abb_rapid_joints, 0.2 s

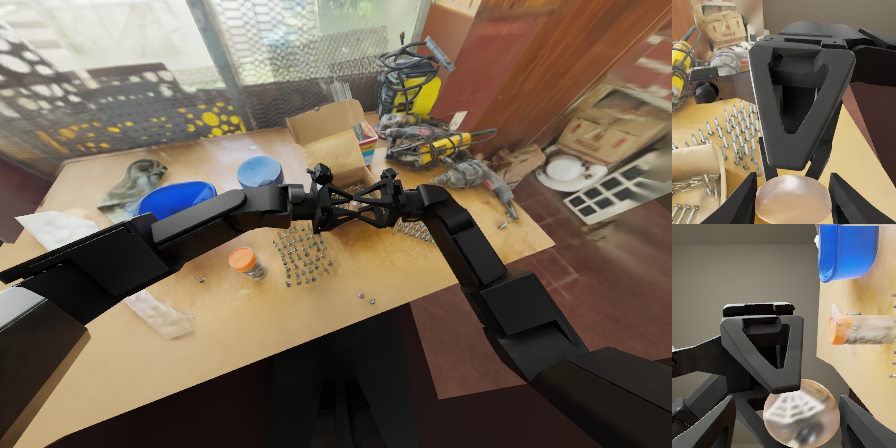R joints -13 20 22 -99 -114 -13 68, 465 -26 221, -5 100 0, 0 0 -100, 60. L joints 36 -38 -62 106 49 -23 -16, 460 -15 225, 17 -95 -25, -98 -17 0, 40. Torso joints 60. Base. Camera 217 26 568, 50 -1 -87, -1 -100 1
T_ROB_R: MoveAbsJ [-13.3,20.1,22.1,-98.9,-114.0,-13.0,68.2], vmax, fine, tool0;
T_ROB_R: g_MoveTo 59.9;
T_ROB_L: MoveAbsJ [36.1,-37.8,-62.4,105.9,49.3,-22.7,-15.6], vmax, fine, tool0;
T_ROB_L: g_MoveTo 40.4;
Set_torso [60.0];
Set_base [0.0,0.0,0.0];

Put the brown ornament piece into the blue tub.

T_ROB_R: MoveAbsJ [-13.3,20.1,22.1,-98.9,-114.0,-13.0,68.1], vmax, fine, tool0;
T_ROB_R: g_MoveTo 65.3;
T_ROB_L: MoveAbsJ [36.0,-37.8,-62.3,105.8,49.3,-22.7,-15.6], vmax, fine, tool0;
T_ROB_L: g_MoveTo 0.0;
